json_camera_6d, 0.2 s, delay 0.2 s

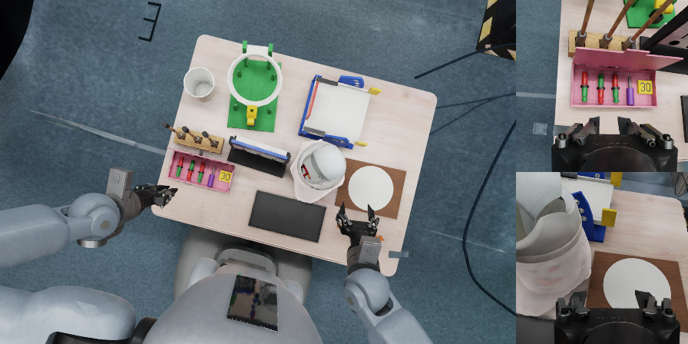R 282 95 1038, 14 -58 80, 99 11 -9, 69. L -244 47 1009, 31 -14 94, 93 24 -27, 26. Camera 1138, 0 -5 -100
{"right": {"position": [0.282, 0.095, 1.038], "rotation": [0.041, -0.804, -0.593, 0.990, 0.113, -0.085], "gripper": 0.069}, "left": {"position": [-0.244, 0.047, 1.009], "rotation": [0.186, -0.960, -0.208, 0.933, 0.239, -0.270], "gripper": 0.026}}

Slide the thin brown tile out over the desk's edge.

{"right": {"position": [0.283, 0.070, 1.069], "rotation": [0.089, -0.791, -0.605, 0.973, 0.198, -0.116], "gripper": 0.070}, "left": {"position": [-0.244, 0.048, 1.009], "rotation": [0.186, -0.960, -0.208, 0.933, 0.239, -0.269], "gripper": 0.026}}
